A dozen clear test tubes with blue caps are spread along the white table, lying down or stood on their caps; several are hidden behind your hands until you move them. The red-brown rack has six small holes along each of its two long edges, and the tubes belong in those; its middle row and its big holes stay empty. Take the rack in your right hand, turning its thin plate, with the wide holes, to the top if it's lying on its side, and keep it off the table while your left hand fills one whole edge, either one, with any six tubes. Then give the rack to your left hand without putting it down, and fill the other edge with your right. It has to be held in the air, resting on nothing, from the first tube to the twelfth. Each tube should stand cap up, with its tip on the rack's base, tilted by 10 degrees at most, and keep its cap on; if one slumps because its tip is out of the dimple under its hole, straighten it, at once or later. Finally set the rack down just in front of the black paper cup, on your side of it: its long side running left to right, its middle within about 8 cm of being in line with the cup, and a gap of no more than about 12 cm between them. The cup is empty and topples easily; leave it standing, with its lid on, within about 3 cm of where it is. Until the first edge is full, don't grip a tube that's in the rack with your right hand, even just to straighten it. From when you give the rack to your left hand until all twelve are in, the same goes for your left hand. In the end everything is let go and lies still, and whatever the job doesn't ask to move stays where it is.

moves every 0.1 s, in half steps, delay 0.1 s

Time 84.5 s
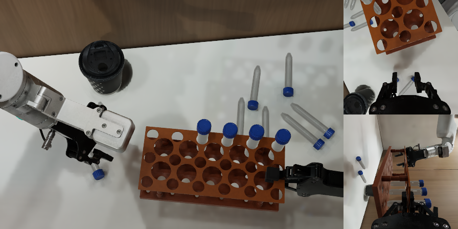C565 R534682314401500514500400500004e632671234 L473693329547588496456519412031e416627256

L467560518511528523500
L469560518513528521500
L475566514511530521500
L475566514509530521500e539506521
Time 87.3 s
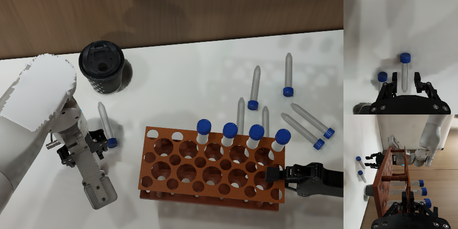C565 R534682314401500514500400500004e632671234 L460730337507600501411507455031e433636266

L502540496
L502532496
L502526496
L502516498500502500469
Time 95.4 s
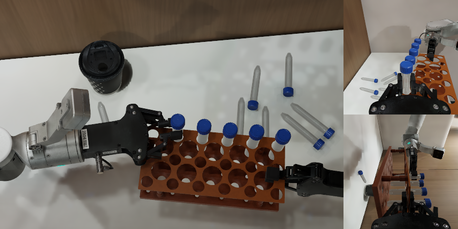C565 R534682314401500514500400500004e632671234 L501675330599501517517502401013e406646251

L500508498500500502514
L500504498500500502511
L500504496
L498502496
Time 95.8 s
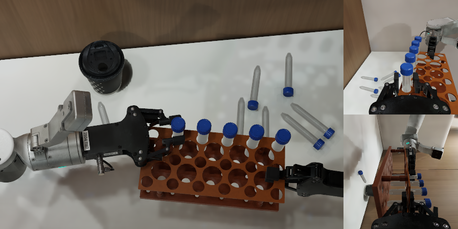C565 R534682314401500514500400500004e632671234 L502676330599502517517502401025e406646251

hold
hold
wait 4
L472500496
L444500490
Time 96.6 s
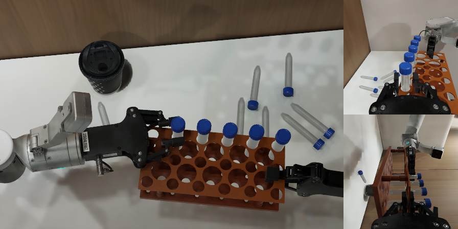C565 R534682314401500514500400500004e632671234 L500676329599502516516502401025e405645250

L440498492507506512500
L452496495516514525500
L458490497520514529500
L458496495518514531500
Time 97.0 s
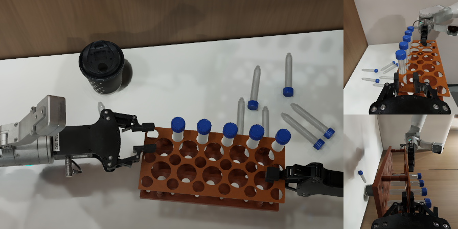C565 R534682314401500514500400500004e632671234 L489677327598516509507512401025e403642248

L458500491518514531500
L458502493520514529500
L458504493520516529500
L458508493518516529500
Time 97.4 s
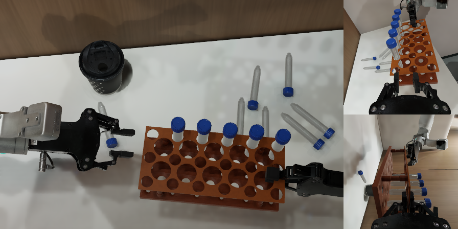C565 R534682314401500514500400500004e632671234 L481678325594535502494524403025e403636247

L462510494518516529500
L462514496520514531500
L462516496520514531500
L464518494518516529500
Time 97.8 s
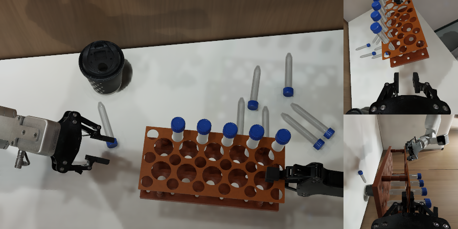C565 R534682314401500514500400500004e632671234 L473681323584555499477534409025e404631247

L468524496518516529500
L470526500518516529500
L474526502518516529500
L476528504518516531500
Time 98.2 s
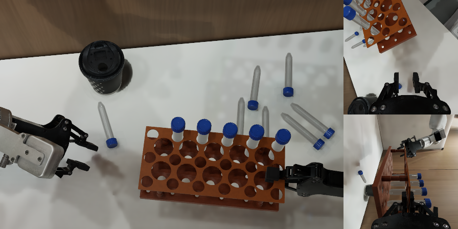C565 R534682314401500514500400500004e632671234 L464688323567574499456538418025e406626247

L480532507518518531500
L483532509518518529500e522470507
L487534511516516529500e521472509
L485536513516516531500
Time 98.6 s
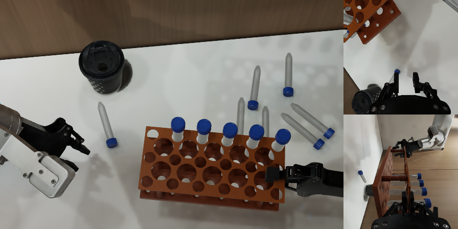C565 R534682314401500514500400500004e632671234 L460694325551586502441537428025e408622248

L493536516518516529500
L497536518518516531500
L501534520516518531500
L505534522516518529500
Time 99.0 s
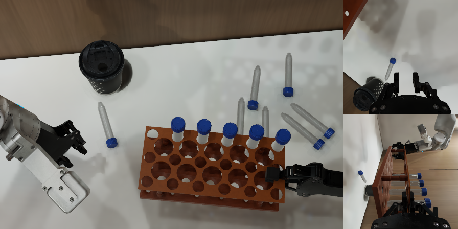C565 R534682314401500514500400500004e632671234 L458703330528595511424529442025e413619250

L507534522518516529500e515510517
L507532522518516531500e515516517
L517534521514516527500
L519534523514518527500
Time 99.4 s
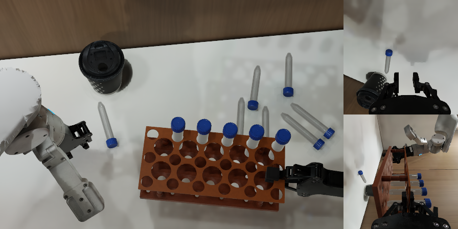C565 R534682314401500514500400500004e632671234 L458709336508597522413518455025e418619254

L514534525516518531500
L515534523516516531500
L522542531512514525500e536532530
L524548536509510519500e536548532
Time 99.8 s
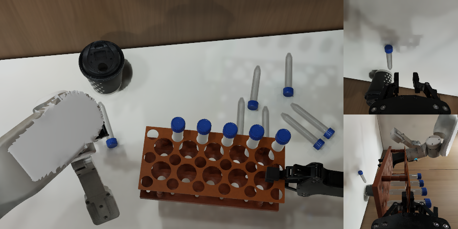C565 R534682314401500514500400500004e632671234 L460714342492594533406504465025e424620258

L520538525503504508500
L519530521
L515526523
L517528519
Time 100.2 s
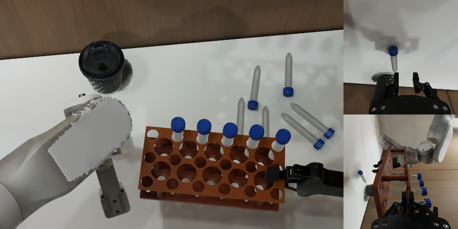C565 R534682314401500514500400500004e632671234 L463721347487592536405499468025e430627263

L513524517
L511520513
L509516509e506524506
L507514508e504522504
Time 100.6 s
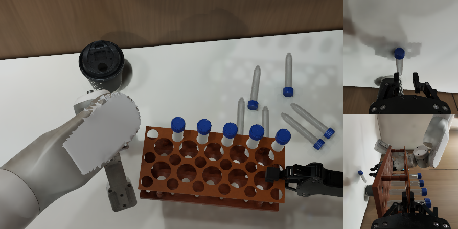C565 R534682314401500514500400500004e632671234 L465725351487592537405499468025e434631265

L510516507
L507514508
L509514509
L506508504
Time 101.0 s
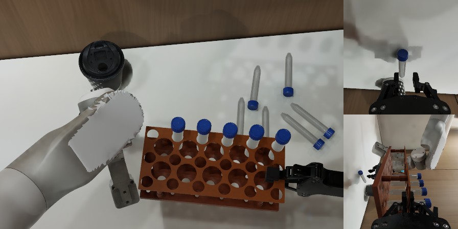C565 R534682314401500514500400500004e632671234 L466727353487592536405499468025e436634266

L504504500
L504502498
L504502498
L504502498
L504502498
L502502498
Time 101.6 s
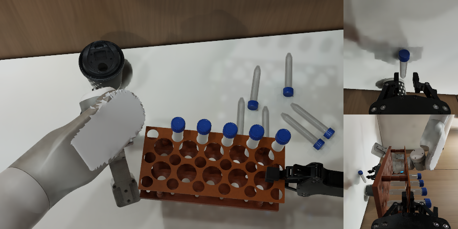C565 R534682314401500514500400500004e632671234 L466728353487592536405499468025e437635267

L502502500
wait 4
L500514504
L499528508500502500500
L498536506
L494536506
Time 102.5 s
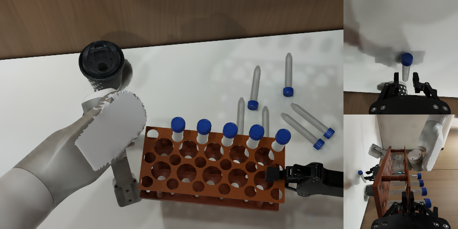C565 R534682314401500514500400500004e632671234 L467731354488592536405500469025e438637267

L496530504
L496524502
L498514502500502500475
L498506500500502500475
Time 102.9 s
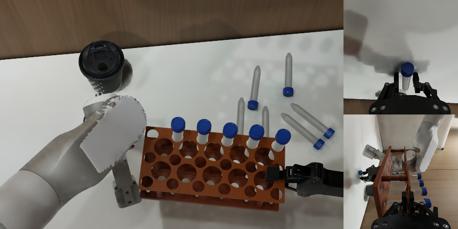C565 R534682314401500514500400500004e632671234 L466737355488592536405500470015e439641268

L498502500500500502485
L496500500500500502488
L496500500500500500488e494506500
L496500500500500500488
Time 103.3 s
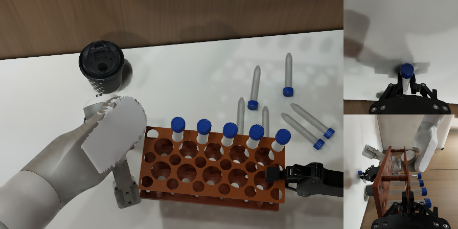C565 R534682314401500514500400500004e632671234 L466737355488592537405499470013e439641268

L500488498
L502474500
L500448504
L500430504
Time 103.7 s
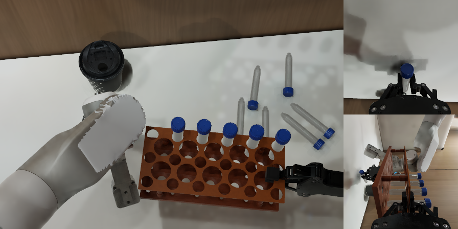C565 R534682314401500514500400500004e632671234 L466734355488593536405499470013e438640267

L500450504
L500480504
hold
hold
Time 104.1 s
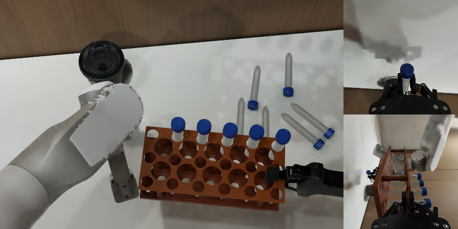C565 R534682314401500514500400500004e632671234 L466727355488593536405499470013e437636267

hold
hold
hold
hold
hold
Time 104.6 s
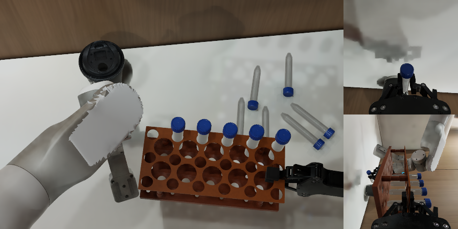C565 R534682314401500514500400500004e632671234 L466727355488592536405500470013e436636266

hold
L492480494497492486490
L485462487492482473490
L475448488492478469490
L479448485492480467490
L481450481490480467490
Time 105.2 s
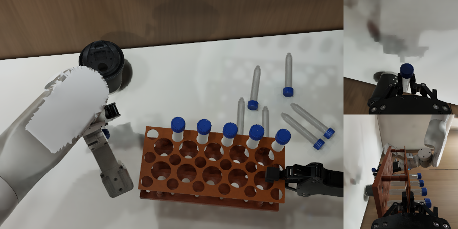C565 R534682314401500514500400500004e632671234 L463719351504596529411517457013e427633263

L485448481488480467490
L491446481488482469490
L493444482488482469490
L497444482488482467490
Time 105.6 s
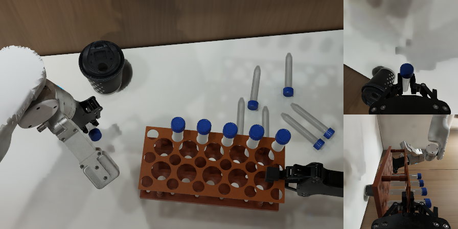C565 R534682314401500514500400500004e632671234 L461709346523595521424531443013e419632259

L499444484488480469490
L505444484486482469490
L509442485486482469490
L511444485486482469490
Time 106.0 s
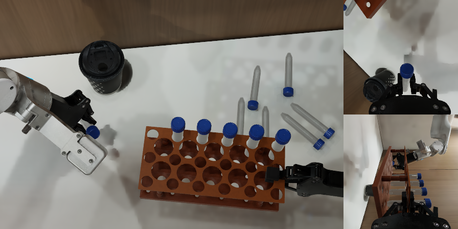C565 R534682314401500514500400500004e632671234 L463698341542590515441539430013e414631255

L515446485484482471490
L519448485482482471490e493484490
L521450485482482471490e493482490
L515452487482480475490
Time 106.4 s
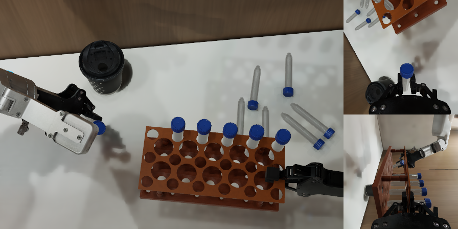C565 R534682314401500514500400500004e632671234 L468687337559580510459540418013e411631253

L521452487482480473490
L529450486482482473490
L533452486480482473490
L535454486480482473490
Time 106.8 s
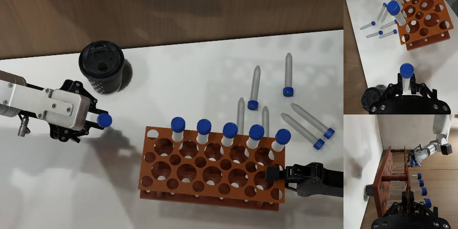C565 R534682314401500514500400500004e632671234 L473677335573568509480533408013e408630251

L535458486480482473490
L537458486478482475490e489490487
L539460488478482475490e491490487
L539464490477480479490
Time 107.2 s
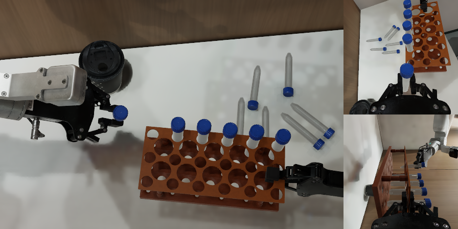C565 R534682314401500514500400500004e632671234 L480669332583556509496521402013e406630249

L539466490477480479490
L535474492485486483490
L522486495491492489490
L516494497493494492490
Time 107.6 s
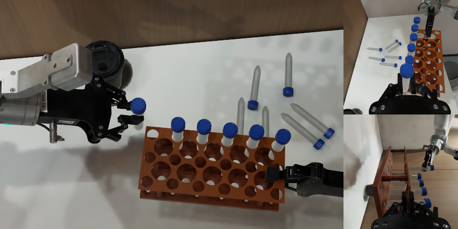C565 R534682314401500514500400500004e632671234 L487663331588546512510507401013e404630247

L514496499492494494490
L514496499492494494490
L516494499494494494490
L514496499494494494490
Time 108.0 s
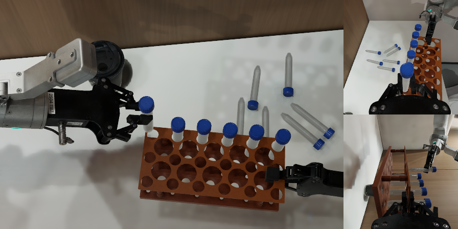C565 R534682314401500514500400500004e632671234 L490662331590542514515502401013e403631246

L506498500
hold
hold
hold
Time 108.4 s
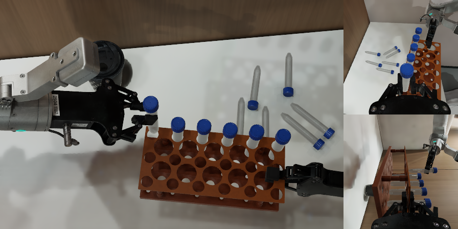C565 R534682314401500514500400500004e632671234 L492662330590540515517500401013e403631246

L498508502502500502490
L498518502504500504490
L498530502
L500538498
L500542498
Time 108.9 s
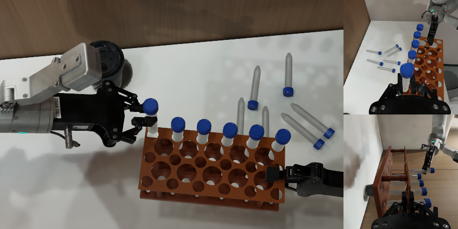C565 R534682314401500514500400500004e632671234 L491666331590541516517502401013e403632246

L500540498
L500530500
L500524500
L500520500
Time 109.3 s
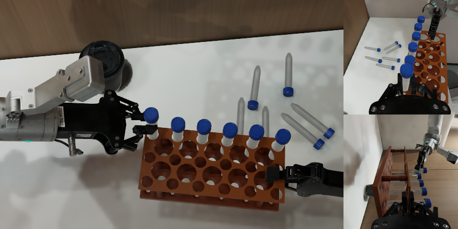C565 R534682314401500514500400500004e632671234 L491672331590541516517501401013e403634246

L500522500
L500518500
L500518500
L500518500
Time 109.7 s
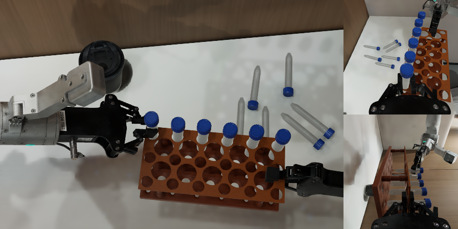C565 R534682314401500514500400500004e632671234 L491675331590541516517501401013e403635247

L500518500
L500512500500500502514
L500508500500500502514
L500504500500500500511
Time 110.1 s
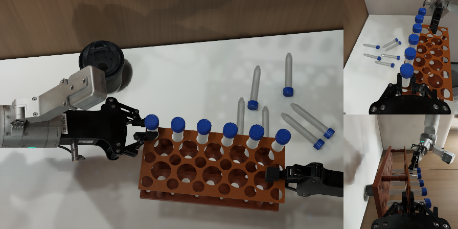C565 R534682314401500514500400500004e632671234 L491677331590542516517501401018e403636247

hold
hold
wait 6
L472500496
L444500490
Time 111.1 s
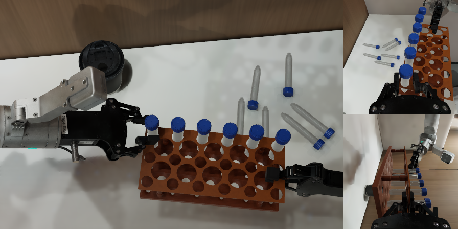C565 R534682314401500514500400500004e632671234 L490677330590542515516501401025e402636246

L450498495514500501500
L474496498530504502500
R498500502 L486496493534506502500
R494502502 L482498493534504500500
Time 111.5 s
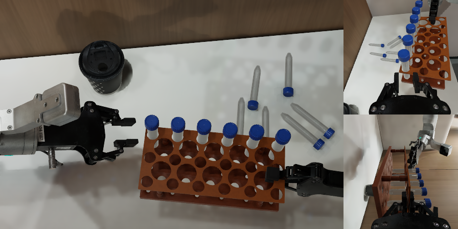C565 R534682314401500514500400500004e632671235 L483677329589540520514519403025e398637241

R488502505500498502497 L479504491534502500500
R483504509e493498520 L475508490534502502500
R477504511500496500497e490498523 L471508490534502502500
R475504510 L467510490532502502500
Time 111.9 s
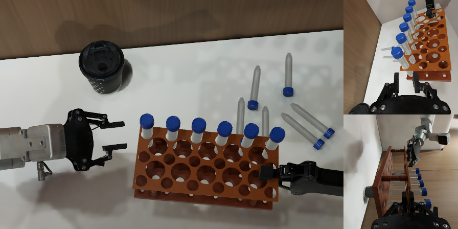C565 R532683315401499513501400500004e630672237 L479678328590535528512541410025e394639236

R471504512502496500497 L463514490532500502500e480524467
R469506514 L460516491534500502500e480526467
R465506516500496500497 L460512493534500500500
R463506516 L460512493532500502500
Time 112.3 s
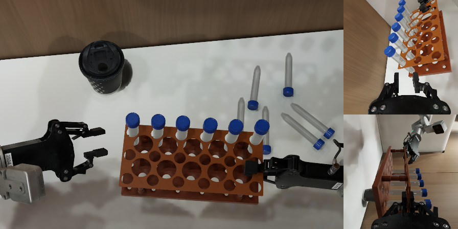C565 R526685318401499511501400499004e627674241 L471681327589528535510563423025e390643229

R463506516500494500497 L460514493532500502500
R463506516e474502536 L460514493534500502500
R461506516500496500497e474498534 L458516495534500504500
R463506516502494500497 L460516495534498504500
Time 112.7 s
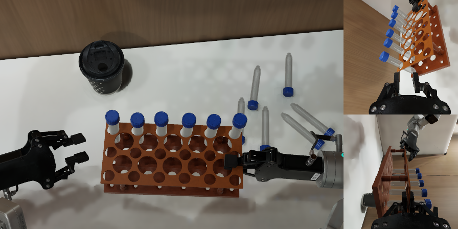C565 R517686321400499507501400500004e620676248 L462684325589520541508582444025e388646224

R465506516 L464514496534498504500
R467504514500496500497 L468514494530500504500
R479502509 L480508499518500501500
R484502507 L484508499518500501500
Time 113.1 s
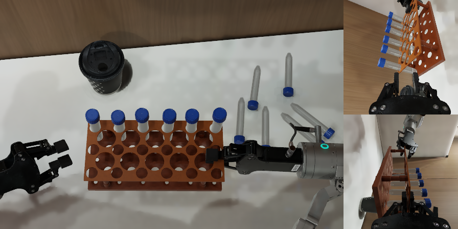C565 R511687324400499504501400500004e616677253 L456687324589513545506592462025e387650222

R484504507e491486519 L486506499522500503500
R482504507500498500497e489484521 L486508499520500503500
R492500505 L490502499512500501500
R492500505 L494502502514500501500
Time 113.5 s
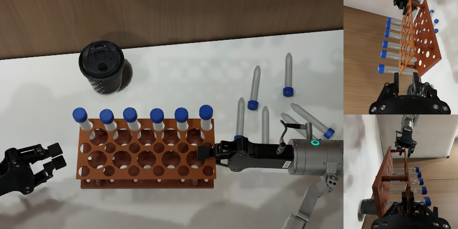C565 R509688325400499504501400500004e614676255 L454688324589509545504596474025e387652221

R488500505500498500497 L496502502522500503500
R486500503 L498506502522500503500
R490500503 L502504504526502504500
R492502503e495484514 L505502508532504504500
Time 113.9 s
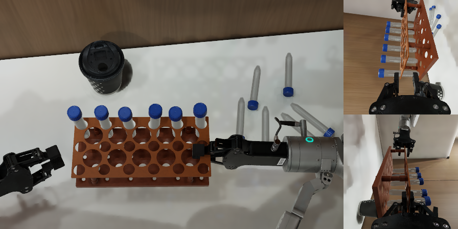C565 R507689326400499503501400500004e612676257 L454689324589503545501600492025e388655222

R494500502e497484512 L504500506520502503500
L500498504
L498496502
hold
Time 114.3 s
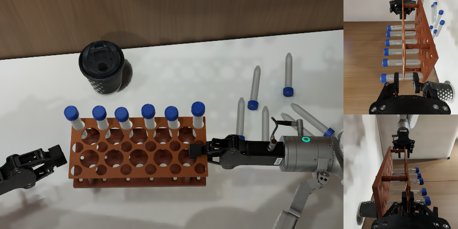C565 R506689326400499503501400500004e612674258 L455689325590501544500600500025e389657223

L498496502
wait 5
L515498511
L527498520
L523498514498502498500
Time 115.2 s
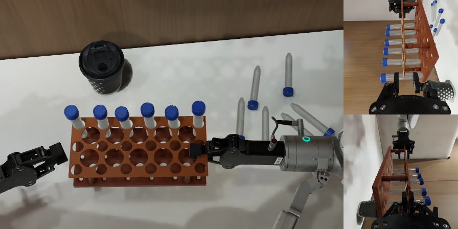C565 R506689326400499503501400500004e612674258 L457689327589501545499600500025e389657224

L517500511
L519500511
L521500509
L518502507
